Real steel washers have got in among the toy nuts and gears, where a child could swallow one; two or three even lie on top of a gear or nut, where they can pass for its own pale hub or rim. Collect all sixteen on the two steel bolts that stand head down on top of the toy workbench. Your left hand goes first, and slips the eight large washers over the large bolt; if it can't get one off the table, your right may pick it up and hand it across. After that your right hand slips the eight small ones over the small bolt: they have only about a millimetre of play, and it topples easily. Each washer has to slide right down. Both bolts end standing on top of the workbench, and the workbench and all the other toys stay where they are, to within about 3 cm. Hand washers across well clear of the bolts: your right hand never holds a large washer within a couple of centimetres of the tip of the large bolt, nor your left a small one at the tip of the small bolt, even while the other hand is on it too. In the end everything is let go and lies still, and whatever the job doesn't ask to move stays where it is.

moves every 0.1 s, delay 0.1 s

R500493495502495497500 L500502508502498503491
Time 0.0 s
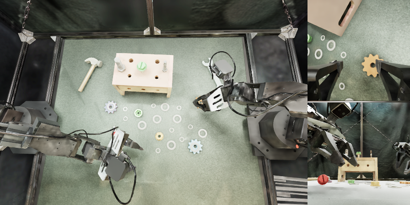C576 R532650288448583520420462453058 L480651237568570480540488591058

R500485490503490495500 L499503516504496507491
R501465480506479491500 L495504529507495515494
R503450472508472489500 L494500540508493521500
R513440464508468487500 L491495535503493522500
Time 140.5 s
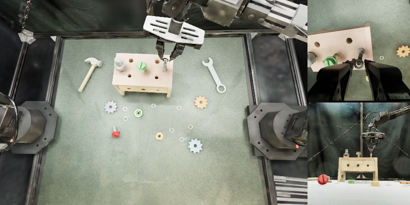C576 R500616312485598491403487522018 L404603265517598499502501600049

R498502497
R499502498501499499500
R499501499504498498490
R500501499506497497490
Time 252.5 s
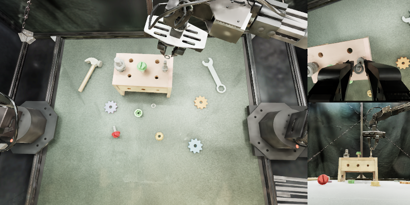C576 R502615316488598514404485524017 L404603265517598499502501600049

R499503499
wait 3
R499502498500498500500
R498502497
R498503496
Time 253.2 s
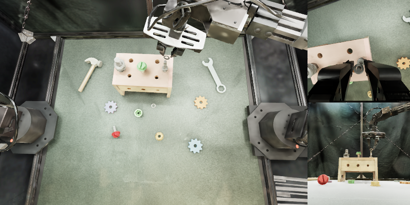C576 R501616316488598514404485524017 L404603265517598499502501600049

R499504495499498499500
R499504495
R499503495
R499502495
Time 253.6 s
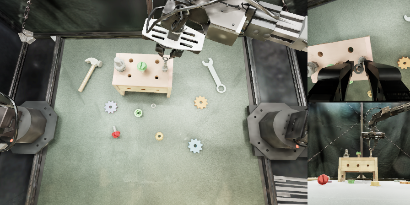C576 R501616315488598514404485523017 L404603265517598499502501600049

R500503496499498499500
R499503496
R500503497
R500502497500498499500
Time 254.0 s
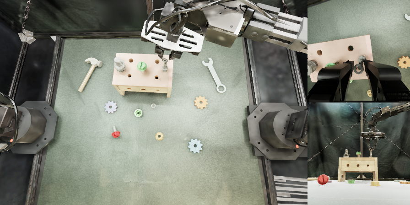C576 R500617314489598513404486522017 L404603265517598499502501600049

R500503496501498498500
R500503496503496497500
R500502497504496496500
R500502497506495495500
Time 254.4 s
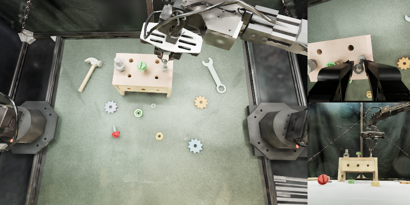C576 R500617313490598515403487520017 L404603265517598499502501600049

R500502497508494494500
R500503498509493493500
R501504498510493492500
R501504498509493492500
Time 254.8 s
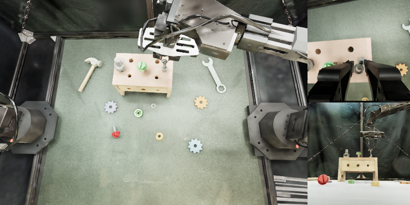C576 R500617313495596526401492512017 L404603265517598499502501600049

R501505499509494492500
R501506499508495492500
R501508499507495492500
R501509499505496492500
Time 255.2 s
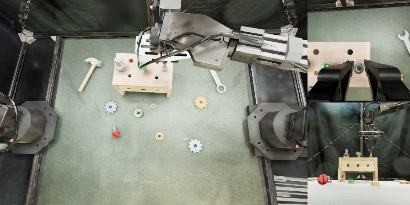C576 R500617314500593536400498505017 L404603265517598499502501600049

R502512499504497492500
R500500500500500500500
R500500500500500500500
hold
